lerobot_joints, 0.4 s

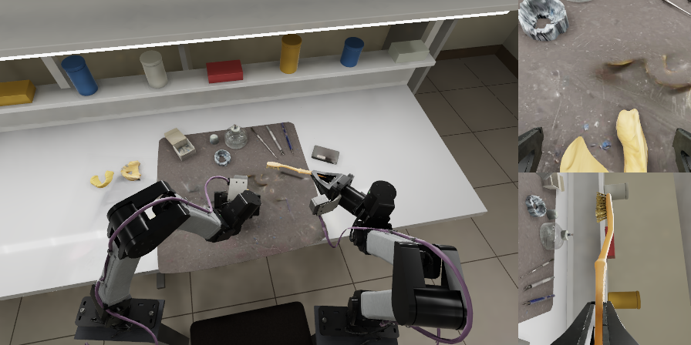R joints -2 81 20 55 -51 -90, 335 -193 211, 66 75 -6, 10 -1 100, 5. L joints -51 121 54 22 -38 -32, 366 21 29, 83 -5 -56, -5 -100 1, 89. Camera -120 -38 924, 54 0 -84, 3 -100 2
{"right_j1.pos": -2.4, "right_j2.pos": 80.5, "right_j3.pos": 20.5, "right_j4.pos": 54.6, "right_j5.pos": -50.9, "right_j6.pos": -90.0, "right_grip.pos": 6, "left_j1.pos": -50.8, "left_j2.pos": 121.2, "left_j3.pos": 54.3, "left_j4.pos": 21.9, "left_j5.pos": -37.5, "left_j6.pos": -32.3, "left_grip.pos": 99}

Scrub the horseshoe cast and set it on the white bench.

{"right_j1.pos": -2.4, "right_j2.pos": 80.5, "right_j3.pos": 20.5, "right_j4.pos": 54.6, "right_j5.pos": -50.9, "right_j6.pos": -90.0, "right_grip.pos": 0, "left_j1.pos": -50.8, "left_j2.pos": 122.7, "left_j3.pos": 54.1, "left_j4.pos": 22.1, "left_j5.pos": -36.2, "left_j6.pos": -31.4, "left_grip.pos": 100}
